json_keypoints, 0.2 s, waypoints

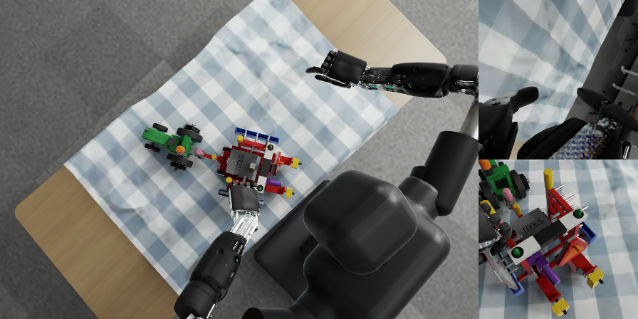R 393 -285 141, 65 32 -69, 54 44 72, 42, tips 16 18 146, -1 83 140, -2 40 81, -17 39 79, -33 39 78. L 273 106 162, 0 -4 -100, 52 -85 3, 5, tips 3 38 143, 18 69 133, 14 40 79, 28 40 75, 44 41 72. Camera 292 112 1104, 7 -7 -99, -70 -72 0
{"right": {"points": [314.6, -324.1, 223.3, 376.4, -298.8, 118.9, 409.4, -271.5, 163.3], "thumb": [16.0, 18.1, 146.1], "index": [-1.4, 82.9, 140.4], "middle": [-2.1, 39.9, 81.4], "ring": [-16.7, 38.9, 79.2], "little": [-33.1, 39.3, 78.4]}, "left": {"points": [273.6, 110.4, 282.1, 279.7, 95.0, 162.6, 267.0, 116.1, 161.8], "thumb": [3.0, 38.3, 142.9], "index": [18.4, 69.3, 133.2], "middle": [13.7, 40.4, 79.0], "ring": [28.0, 39.8, 75.2], "little": [44.2, 40.5, 72.0]}}

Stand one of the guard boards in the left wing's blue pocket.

{"right": {"points": [315.1, -324.8, 223.4, 375.1, -300.3, 116.9, 411.5, -270.9, 165.6], "thumb": [16.0, 18.6, 146.1], "middle": [-2.1, 39.9, 81.3], "little": [-33.1, 39.4, 78.3]}, "left": {"points": [274.8, 110.5, 278.0, 278.4, 97.2, 158.4, 267.9, 114.2, 157.8], "thumb": [3.1, 38.0, 143.0]}}
